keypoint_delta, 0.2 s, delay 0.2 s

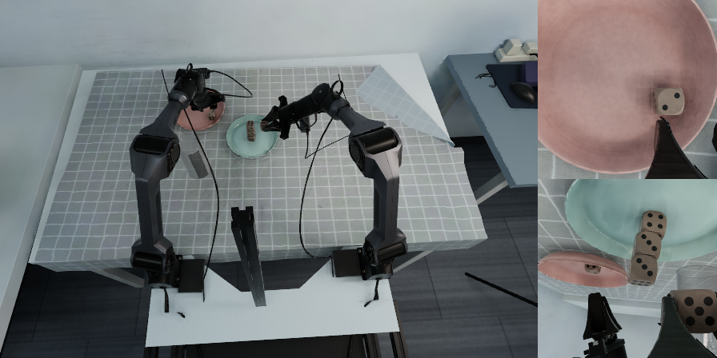R -23 822 617, -77 64 6, 2 12 -99, 25. L -230 850 718, 1 94 35, 100 -3 7, 34. Camera 937, -2 89 46, 100 2 0

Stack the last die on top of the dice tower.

R507506512486483480481474531 L500500500504500500495500499
